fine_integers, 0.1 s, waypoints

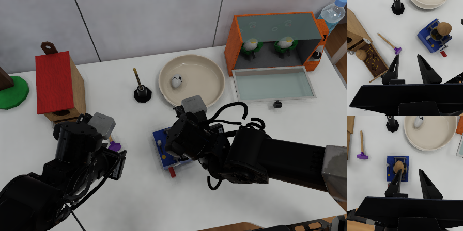R 303 -37 116, 64 8 -77, 17 -99 4, 45. L 293 155 116, 54 -31 -78, -51 -86 0, 48. Camera 82 49 673, 44 -8 -89, -18 -98 0
30301,-3710,11635,-29181,-2648,-10639,4498,29342,15473,11626,27167,-7376,9446,4804

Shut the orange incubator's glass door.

31679,-10583,14078,-29788,-1561,-9388,4014,29971,13327,11626,28027,-5891,8675,4824
